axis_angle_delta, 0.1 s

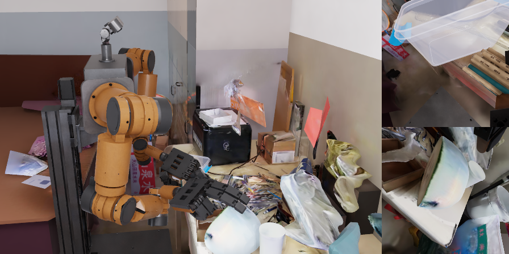R 329 -560 257, 77 -2 -64, 2 100 -1, 150, tips -94 -46 167, -184 -207 115, -160 -231 111, -37 -90 43, -19 -109 34. L 260 32 26, 17 37 -91, 98 -13 13, 18, tips -98 78 145, -102 120 142, -57 108 134, -37 91 42, -18 109 35. Camera 32 -1706 984, 13 93 -34, 99 -14 0

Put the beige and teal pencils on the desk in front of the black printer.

right thumb: 0.0 0.0 0.0; index: 0.0 0.0 0.0; middle: 0.0 0.0 0.1; ring: 0.0 0.0 -0.1; little: 0.0 0.0 0.0
left position: 0.2 -0.5 0.2; rotation: 0.16 -0.83 -0.53 0.1; gripper: 1.5; thumb: -0.1 0.0 0.0; index: 0.0 0.0 0.0; middle: 0.0 0.0 0.0; ring: 0.0 0.0 0.0; little: 0.0 0.0 0.0
